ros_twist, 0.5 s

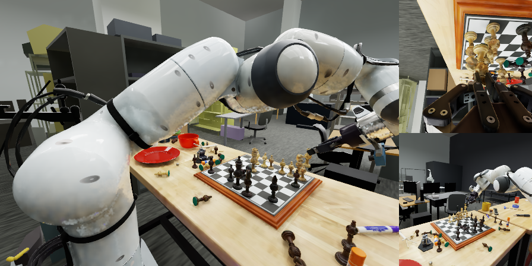R 684 -150 138, 0 77 -63, -100 1 1, 15. Camera -39 -310 370, 64 73 -25, 75 -66 0

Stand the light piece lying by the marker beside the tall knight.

twist: {linear: {x: -0.001, y: 0.000, z: -0.042}, angular: {x: -0.01, y: -0.01, z: 0.01}}
gripper: {position: 0.000}
